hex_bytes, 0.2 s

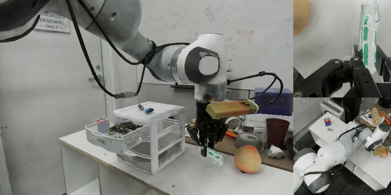R 178 283 530, -1 100 0, -95 -1 -32, 22. Camera 339, -1 19 98, 100 4 0

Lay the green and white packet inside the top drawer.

9059F668283F7EE721FFB
